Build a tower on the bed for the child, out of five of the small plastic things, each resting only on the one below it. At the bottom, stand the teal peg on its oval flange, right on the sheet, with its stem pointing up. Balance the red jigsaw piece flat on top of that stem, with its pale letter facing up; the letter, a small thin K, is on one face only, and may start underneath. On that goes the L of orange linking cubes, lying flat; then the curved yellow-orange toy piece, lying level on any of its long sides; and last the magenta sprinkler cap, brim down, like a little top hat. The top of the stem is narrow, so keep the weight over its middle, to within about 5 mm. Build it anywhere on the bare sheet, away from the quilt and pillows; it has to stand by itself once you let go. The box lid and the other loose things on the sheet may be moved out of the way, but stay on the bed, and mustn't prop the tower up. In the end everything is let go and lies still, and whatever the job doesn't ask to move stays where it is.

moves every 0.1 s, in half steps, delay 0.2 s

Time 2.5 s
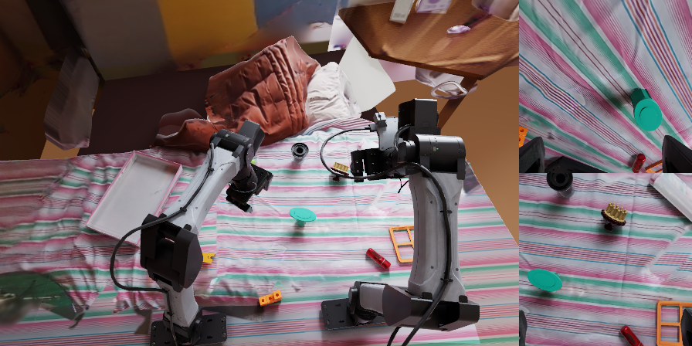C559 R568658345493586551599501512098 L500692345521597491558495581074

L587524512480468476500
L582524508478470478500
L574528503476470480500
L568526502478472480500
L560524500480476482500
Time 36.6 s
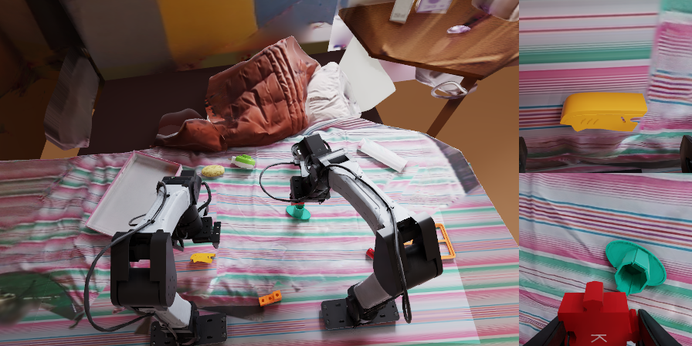C559 R528706348478597514597519517043 L455717322499598478600501501096

R522516504489490469500 L499498488500506502500
R518518504491490471500 L501498492
R518518502492494477500 L501500494
R518516502496496482500
R516516501496498484500
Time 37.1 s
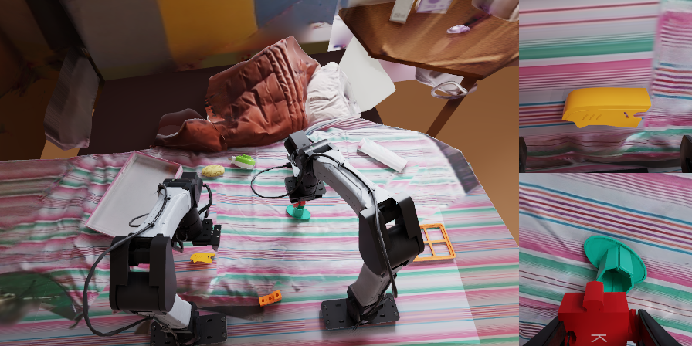C559 R530709349492599508597506524043 L455717321498598479600502497096

R514516499495498486500
R514512501495500489500
R514506499497500492500
R514502499497502492500
R514502499499502492500
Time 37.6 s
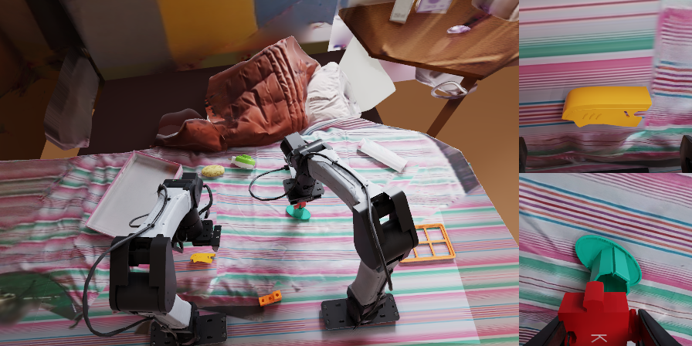C559 R530712349496600506597502526043 L455717320497598479600502497096

R512502499499502492500
R512502499497502494500
R510502499497502494500
R506502501
R506500503
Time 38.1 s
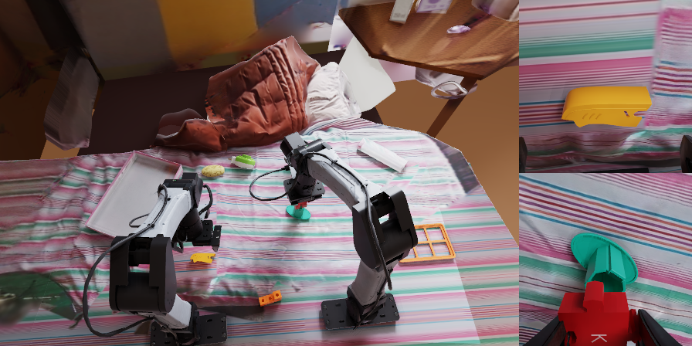C559 R531712349499600505597500526043 L455717320497598479600502497096

hold
hold
hold
hold
R502510498
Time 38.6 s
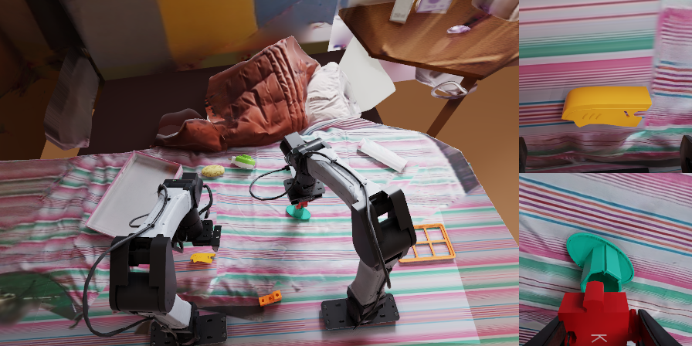C559 R532712349500600505597499526043 L455717320497598479600502497096

R504516496
R507522493
R507528491496500500500
R509532489494500499500
R509528489494500499500
R507524493
R502520500500500502500
R502518500
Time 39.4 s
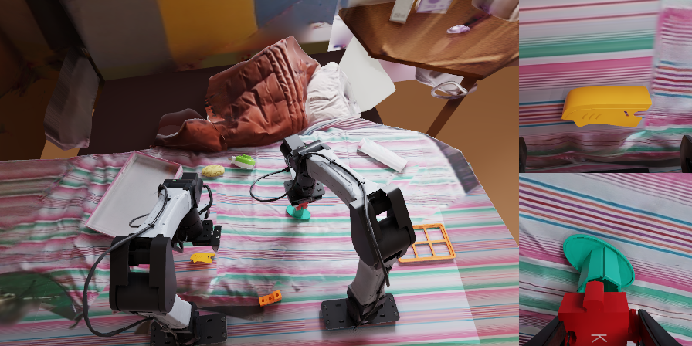C559 R532714349500600504597499526043 L455717320497598479600502497096

R503516494
R505516488
R505514490
R505514490
R505514490
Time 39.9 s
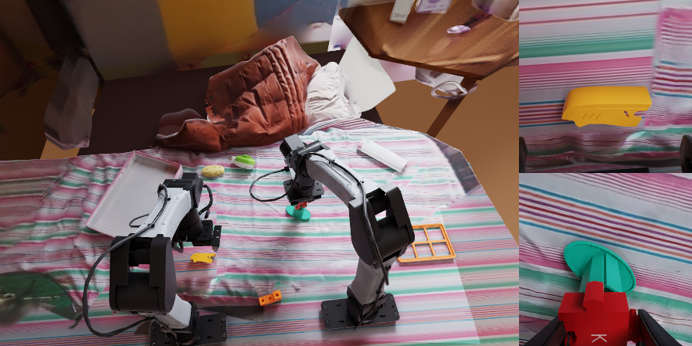C559 R532715350500600506597499526043 L455717320497598479600502497096

R505510492
R502504496
hold
hold
hold
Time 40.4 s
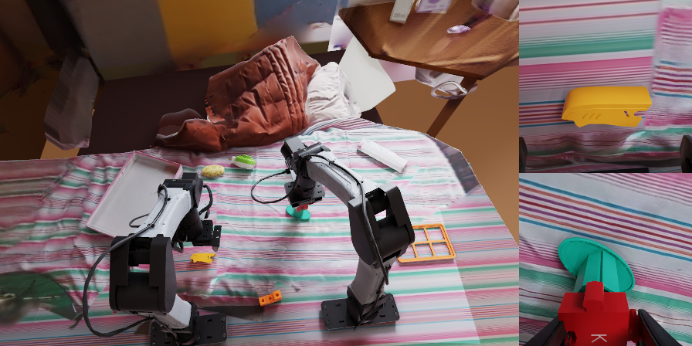C559 R533717349500600504597499526043 L455717320497598479600502497096

hold
R494498501
R490498501
R492498501
R492498501
R492498503
R492498503
R494498503
R494498503
R494498503
R494498503
R496498504
R496498504
R496496504
R496496504
R496498502
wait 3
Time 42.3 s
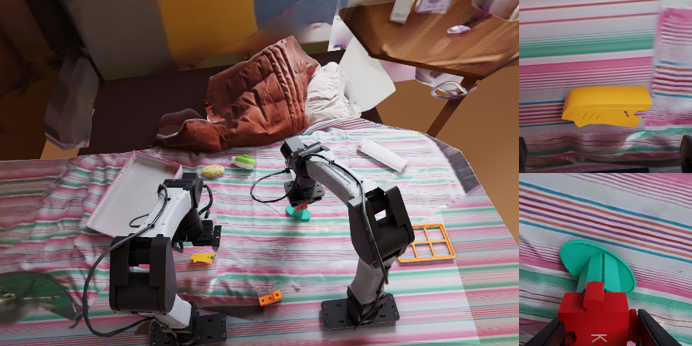C559 R532717350500600505597499525042 L455717320497598479600502497097

hold
R500500500498498498514
hold
R502500500500498500494
R502500498500500500486
R504500496498500498527
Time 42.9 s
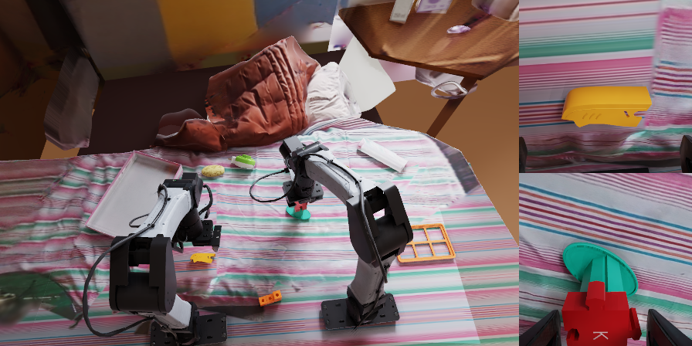C559 R531717350500600505597499526049 L455717320497598479600502497097

R504500496498500498533
R502478502508500503516
R499456506513500507500
R498436504519500510500
R498420502523500510500
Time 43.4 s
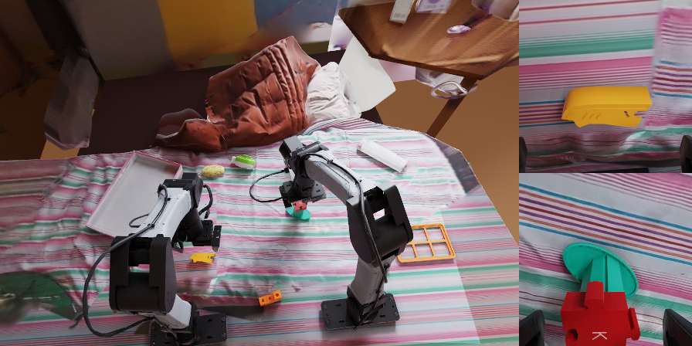C559 R531716350499600506597499526075 L455717320497598479600502497097

R494432479521500508500
R488450455520500506500
R485476428516500503500
R488496415514504501500
R490506417516506501500
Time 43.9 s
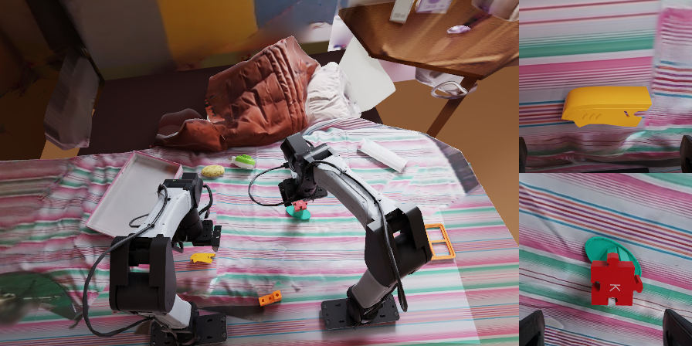C559 R528705345492598518596502529075 L455717320497598479600502497097

R499504446512508501500
R501504448514510501515
R495510441516510501515
R491512421518508502507
R499506450514510501500
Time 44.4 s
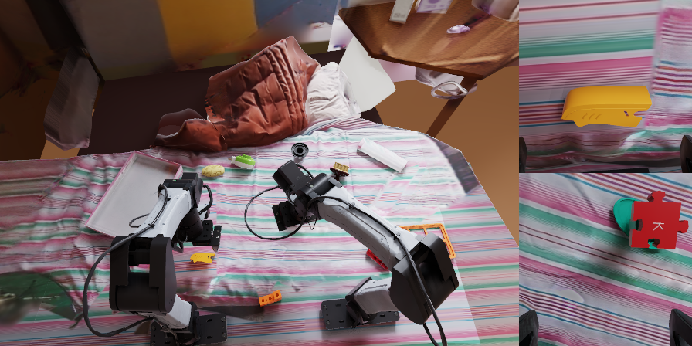C559 R524706330489596526595502531090 L455717320497598479600502497097

R500508452516514501500
R499514446518514502500
R495516429520512502500
R502510460516514501500
R502512462518516504500
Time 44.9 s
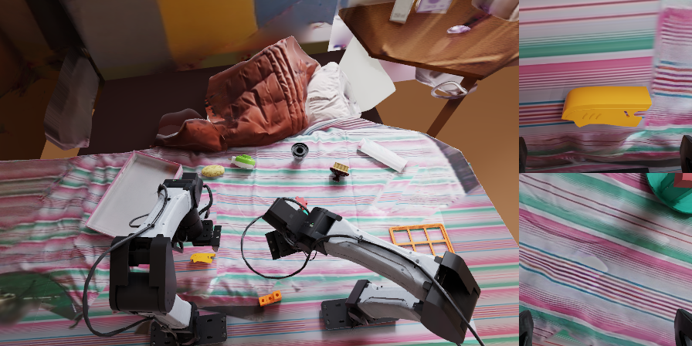C559 R520708314487593534594501534090 L455717320497598479600502497097

R500516452520516504500
R497516445520514504500
R497516449522518506500
R497520447524518506500
R500522454522518504500
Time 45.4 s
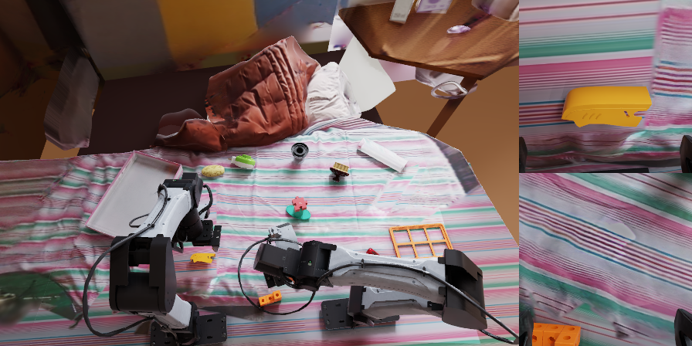C559 R516710301484590541594501535090 L455717320497598479600502497097

R500524456524520504500
R498526454526520506500
R498524456524518506500
R495522465523518508500
R492516473521516512500
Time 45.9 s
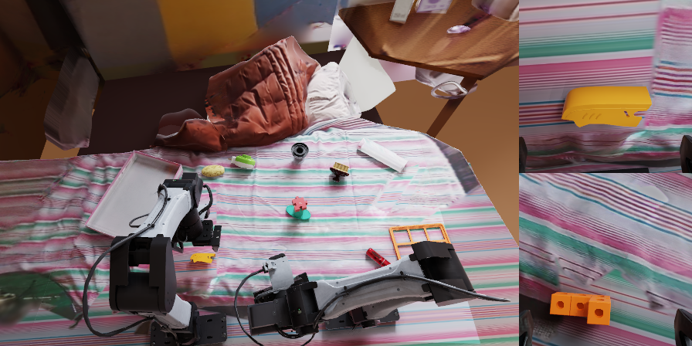C559 R512716285483585550594498535090 L455717320497598479600502497097

R486510477519514512500
R484504482517512514500
R483500486515510513500
R487496493513508511500
R486498499511506511500
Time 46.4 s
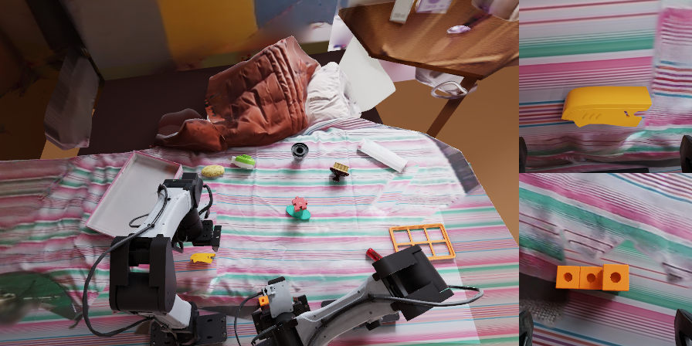C559 R511721278484580558595496530090 L455717320497598479600502497097

R488500503511504509500
R487504505511502509500
R486506503511502507500
R486506503511502507500
R486504503509502507500
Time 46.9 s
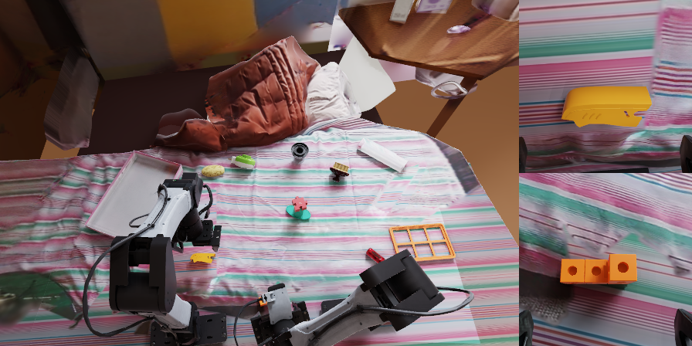C559 R510723277485578561596496529090 L455717320497598479600502497097

R486496505507502511500
R487492505507500511500
R487492505507500509500
R489492507505500509500
R489492507505500507500
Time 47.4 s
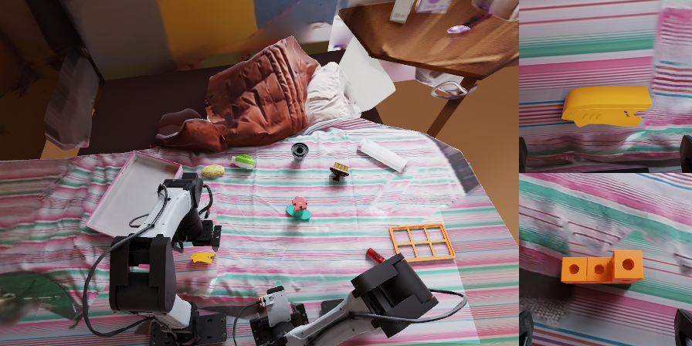C559 R510725277485576563596496528090 L455717320497598479600502497097

R493494505506500505500
R495496506
R498498502
hold
hold
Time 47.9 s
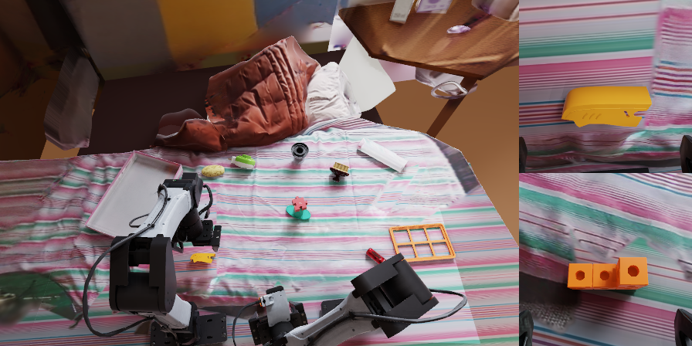C559 R508724277482574565596498528090 L455717320497598479600502497097

hold
R505516514500502496500
R508530527501502494500
R515534534503502490500
R524538540505500486500
R519536534505498486500
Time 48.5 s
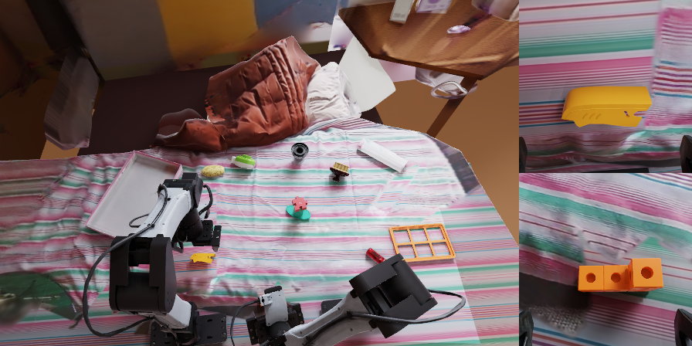C559 R507726279482575564596501526090 L455717320497598479600502497097

R517532532505498486500
R517528530505496486500
R520520524503496488500
R516516522503498490500
R512516521503498492500
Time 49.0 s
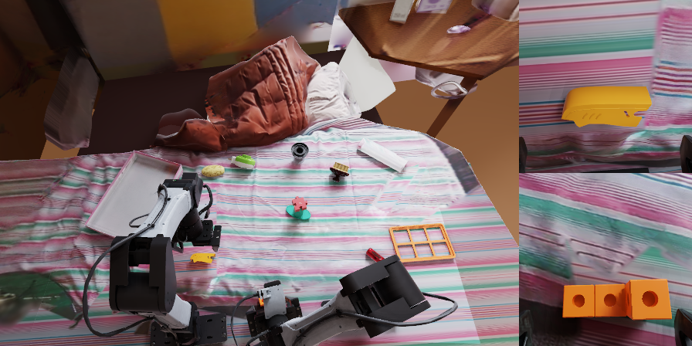C559 R506731282483575564596500526090 L455717320497598479600502497097

R510518521503498492500
R512518519503498492500
R510516519503498492500
R512512517503498492500
R517512516503498490500
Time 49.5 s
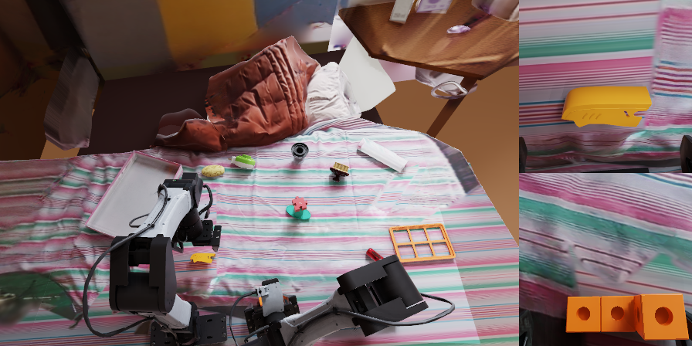C559 R504732283481575564596502526090 L455717320497598479600502497097

R519510514503498490500
R521510514503498490500
R521510514503500490500
R521510514503500490500
R515508509503500492500
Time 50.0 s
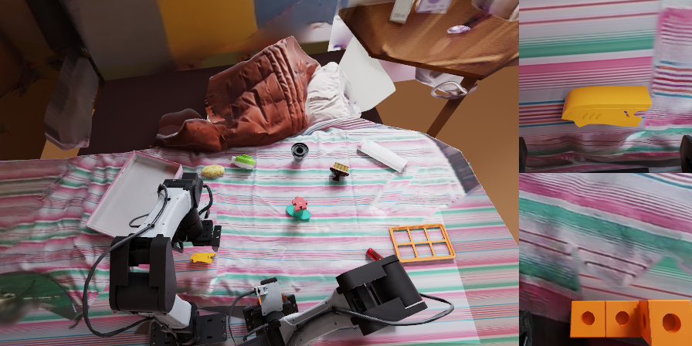C559 R504733284481575564596501527090 L455717320497598479600502497097

R510506505
R506504503
R504502502
hold
hold
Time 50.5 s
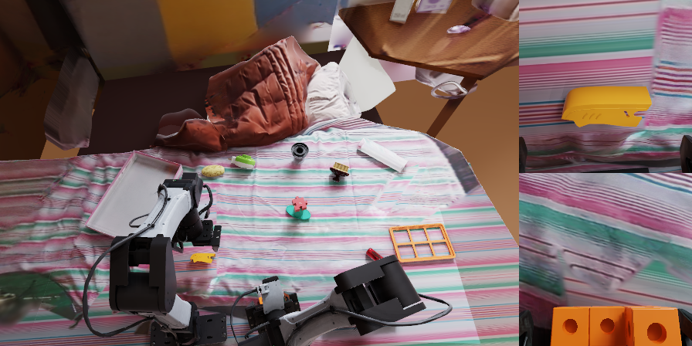C559 R506734285483574565596498527090 L455717320497598479600502497097

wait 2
R500500500500500500464
R500500500500500502464
R492486497497500508484 L501520494
R484472495495500514495 L501540484498496500500
R482458494493496513495 L502552478
R480450494491492509495 L502554480
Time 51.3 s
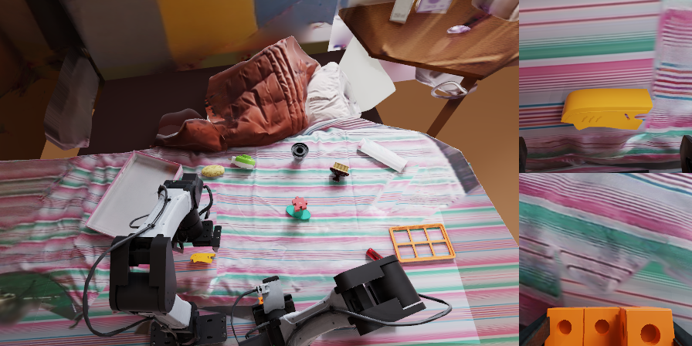C559 R506733285483574565596499527060 L455720320497598479600502497097

R491454505493482493505 L501546486
R497460512494474479500 L501538488
R498462518493466471500 L501528492496498502500
R498464520491460467500 L502522496
R496462520489458467500 L502516496
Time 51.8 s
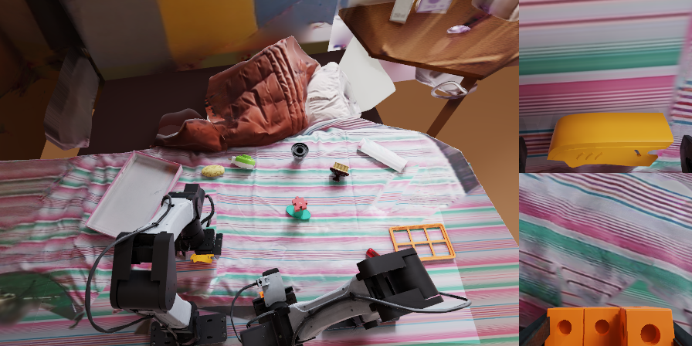C559 R508726290484577562594491534060 L455727318497598481600502498097

R496460522489456467500 L501514494
R494462522487454469500 L501512494494498499500
R494462524487454469500 L501512494494498499500
R496462526489452469500 L499510494
R495462528489452469500 L499510494
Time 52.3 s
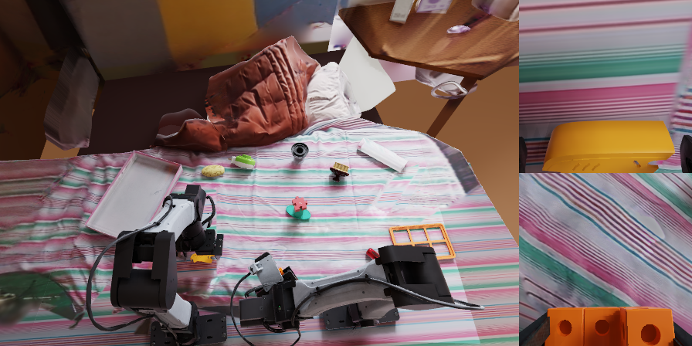C559 R514721298493582557579470554060 L455728318497598481600502498097

R495462528489452469500 L498508496
R493462529489452471500 L500506498
R495464532489452471500 L500502498500498500469
R497466532489454471500 L500500498500498500469
R497468534489454469500 L500500500500498500485
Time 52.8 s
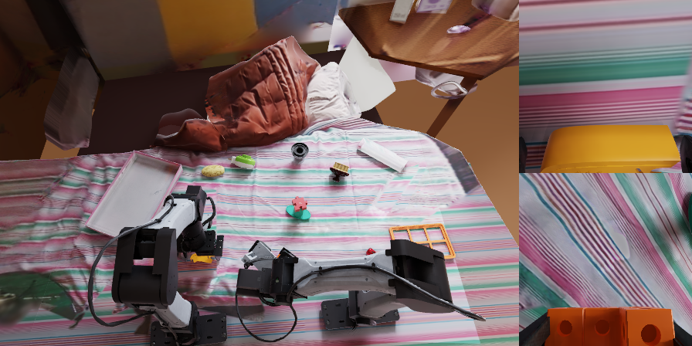C559 R518716307502586552554455572060 L455729318497598479600502498081

R497470534489454469500 L500498502500500500495
R497472536489454467500 L500498502500500500495
R498472538491454467500 L500498502500500500495
R498472540491454469500 L501488510506500501505
R500470542493454467500 L502476516514500499500
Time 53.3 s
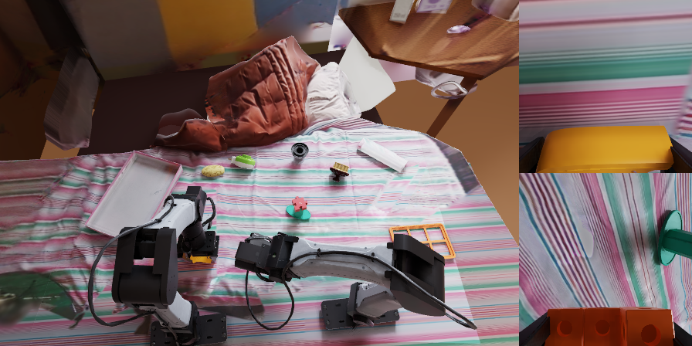C559 R523711317512587548523450584060 L455729317497598479600503499071

R502470546493456467500 L502466522518502500500
R501470548495456467500 L500454526522502498500
R503472549495456465500 L500448518516514500500
R505470549495456465500 L499442512508526501500
R505472551495456465500 L499434514504540502500
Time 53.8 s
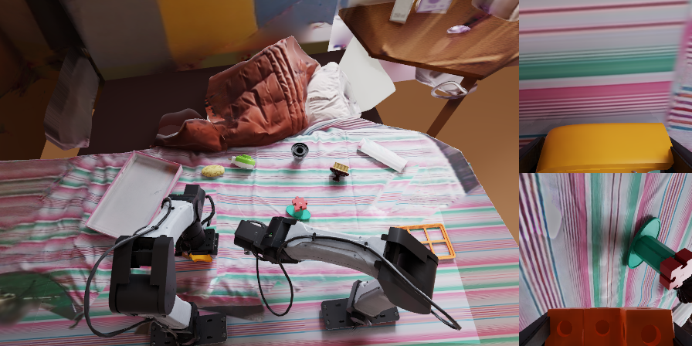C559 R526707327521585548490453588060 L455725318497599484600502499071

R505472551495456465500 L499428516504550502500
R505472551495456465500 L499422516508556503500
R505472553495456465500 L496418518510558503500
R505472555495456463500 L494416518510558503500
R503474557497456464500 L492416517510558503500
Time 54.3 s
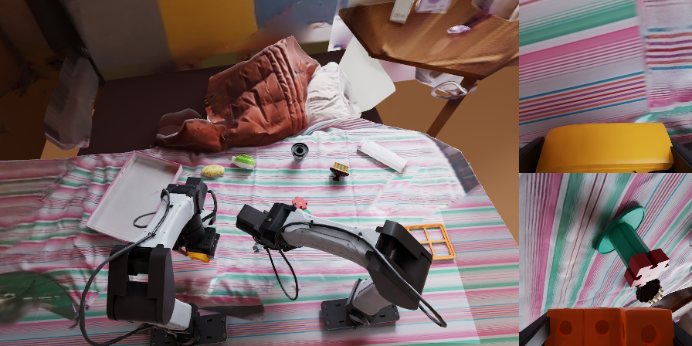C559 R531703337531581550458464584060 L456713316493598479596501474071

R501476556497456466500 L493418515510558503500
R503476557497458466500 L495418516510558503500
R507480557495458463500 L495428516510552503500
R507484553495460463500 L495440516510542503500
R505488537495468471500 L495458514508530501500
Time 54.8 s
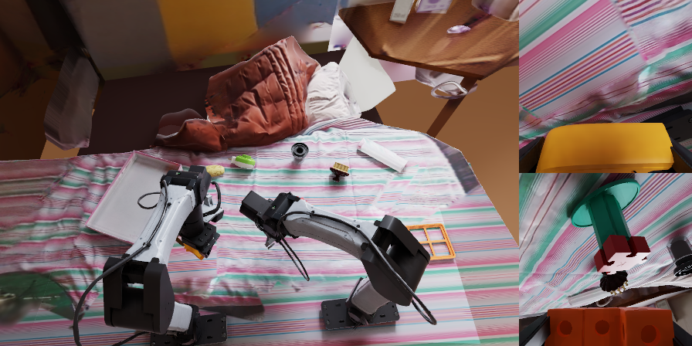C559 R533701348536575556433479571060 L456699317487597482583501445071

R505496529495470471500 L495470512508520501500
R506504525494474473500 L495478510508514501500
R508510521494476475500 L497480510508510501500
R507508515494482479500 L497480510508508501500
R503510508495486486500 L497480508508508501500
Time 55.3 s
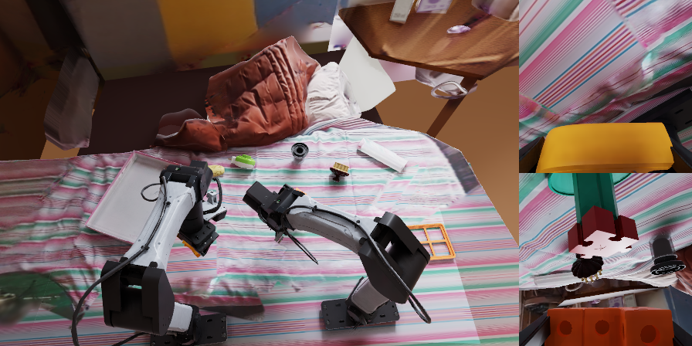C559 R533700356537570562419491558060 L456696317485597483578501437071

R499512506497488490500 L497484506508506501500
R500516504497490492500 L500490504506504501500
R500518502497492492500 L500494502
R500516502499494494500
R498510502
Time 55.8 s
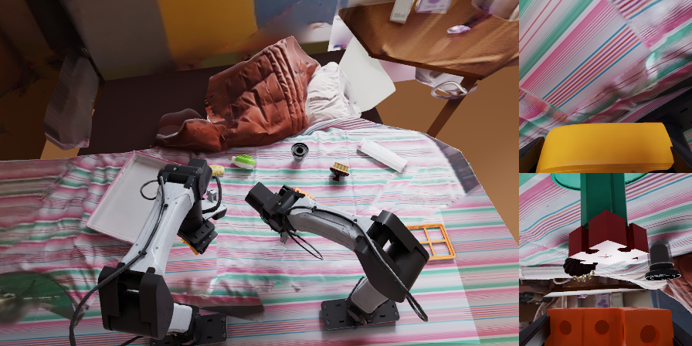C559 R534702357538568563415499553060 L455694318484598487575504434071

R498504502
hold
hold
hold
hold
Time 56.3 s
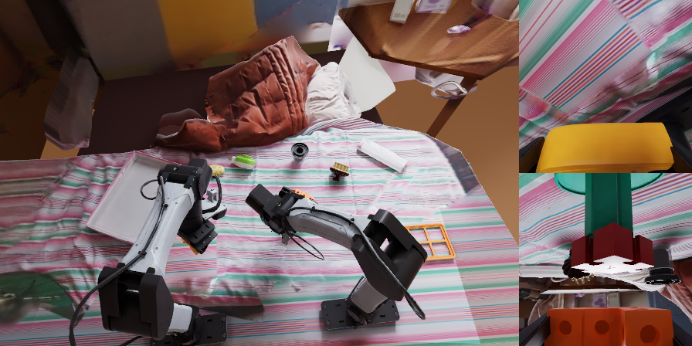C559 R534704357539567563414501551060 L455694318484598487575504434071

hold
hold
hold
R498508496
R499514494
R499518494496500500500
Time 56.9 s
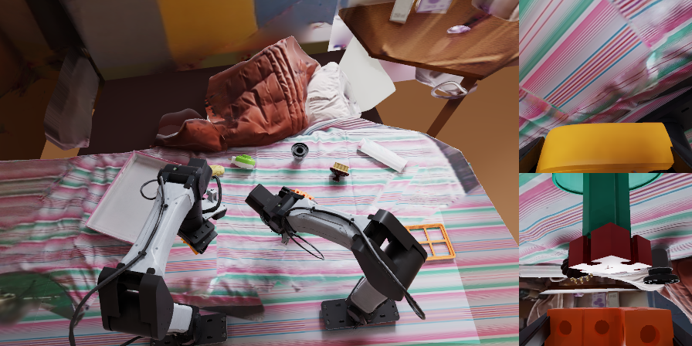C559 R534704357538567564414500551060 L455694318484598487575504434071

R499518494
R497518494
R494516495
R490514499
R492510499
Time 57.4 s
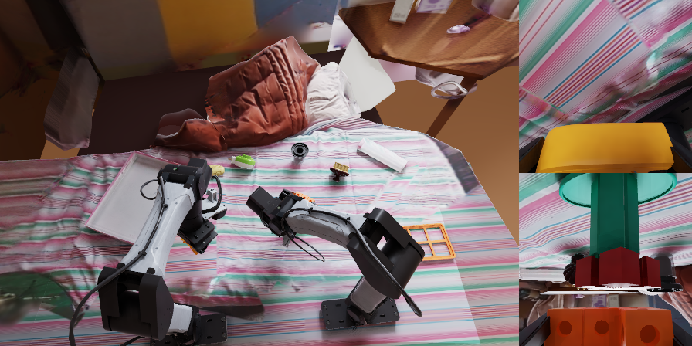C559 R534707357539567563414503551060 L455694318484598487575504434071

R494506499
R494502499
R494502497
R494502497
R494502497
